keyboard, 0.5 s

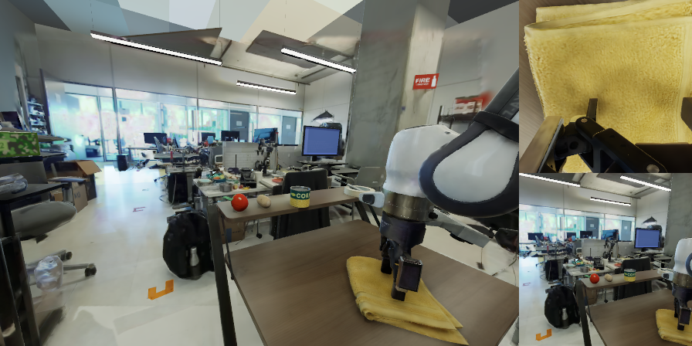R 309 312 362, -1 100 -2, -35 -2 -94, 80. Camera 340, 1 18 98, 100 -3 0

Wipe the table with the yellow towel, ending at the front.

-
